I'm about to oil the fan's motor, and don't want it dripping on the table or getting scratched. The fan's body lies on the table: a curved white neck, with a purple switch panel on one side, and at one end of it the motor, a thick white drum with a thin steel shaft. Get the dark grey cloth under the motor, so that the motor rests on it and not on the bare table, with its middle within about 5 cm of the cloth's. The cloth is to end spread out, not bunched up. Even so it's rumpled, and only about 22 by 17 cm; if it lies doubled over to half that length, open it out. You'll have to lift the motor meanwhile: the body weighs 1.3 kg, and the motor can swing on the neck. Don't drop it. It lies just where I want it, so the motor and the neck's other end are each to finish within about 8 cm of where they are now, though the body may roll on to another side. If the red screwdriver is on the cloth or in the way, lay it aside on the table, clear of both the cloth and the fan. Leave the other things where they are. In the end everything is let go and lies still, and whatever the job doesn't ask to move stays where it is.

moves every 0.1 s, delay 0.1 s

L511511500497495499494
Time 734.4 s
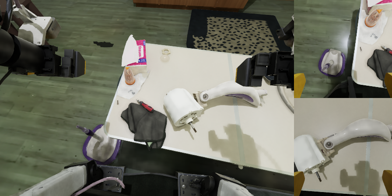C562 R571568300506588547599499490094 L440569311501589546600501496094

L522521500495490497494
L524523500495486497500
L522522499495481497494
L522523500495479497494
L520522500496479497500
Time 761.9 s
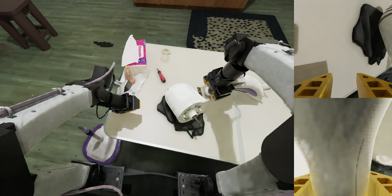C562 R567621322501599512531511406049 L487627305567574509574433496027

R496508492 L485473498506503496500
R496508492 L488474501508503496500
R496507491 L490477502507503496500
R496506492 L492480501506503496500
R496505492 L494482501506503496500
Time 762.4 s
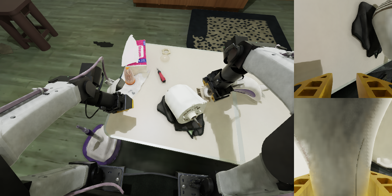C562 R567623322500599512532512406049 L481621303567574509574433495027

R496504492 L497485502506502496500
R496506493500501503490 L500487503506502496500
R496509493500501503490 L502488502505501496500
R496511492500501503490 L502489502504501496500
R496512491500501503490 L502489502504501496500
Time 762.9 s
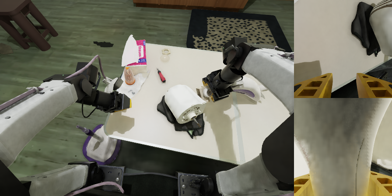C562 R567624322500599513532512406049 L479620303568573509574433493027

R496510490499501503490 L502489502503501496500
R497507491499501503490 L501491502503500497500
R497506491 L501494501
R497506491 L500497500
R497506491
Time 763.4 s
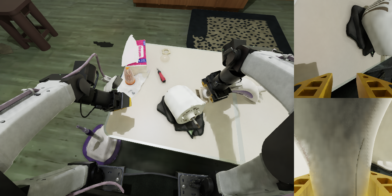C562 R566626322499599514531513406049 L480617303570571511572431490027

R497506491
R498505492
R498505494
R499504495
R499504496
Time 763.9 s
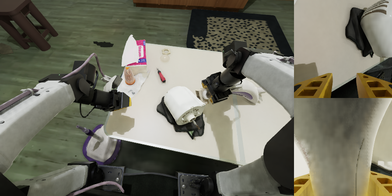C562 R566626321499599514531514406049 L480617303570570511571431490027

R499504497
R499504498
R499504498
R499507498499501500490
R499510498500501498490
R499512498
R499511498498501498490
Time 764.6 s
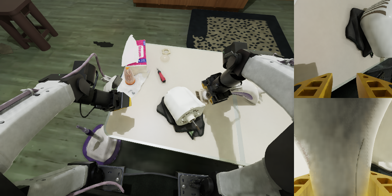C562 R566626320499599516531516406049 L480617303570570511571431490027

R500511498497501498490
R501511498497501498490
R501511498497501498490
R501511498497501498490
R501511498497501498490
R501510498497501498490
R501510498497501498490
R501510498497501498490
R501509498497501498540
R501509498497501498540
